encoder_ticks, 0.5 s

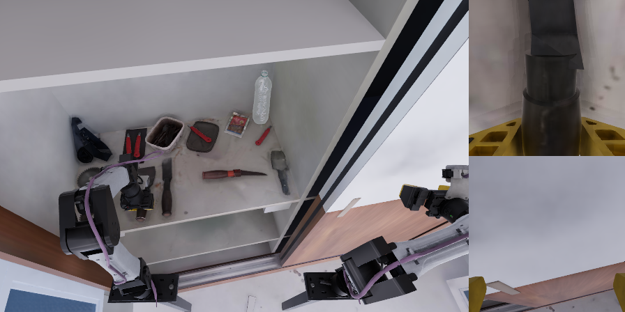R joints -73 68 78 -76 -54 -59, 191 -480 310, 84 1 -54, -2 -100 -4, 94. L joints 10 98 55 -49 -1 6, 266 361 24, -2 1 -100, 8 -100 -1, 36. Camera -109 35 906, 57 -2 -82, -1 -100 1
1216,2818,2932,1178,1438,1381,94,2166,3161,2677,1492,2040,2117,36

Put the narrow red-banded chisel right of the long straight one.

1216,2818,2932,1178,1438,1381,94,2163,3160,2682,1493,2037,2114,52
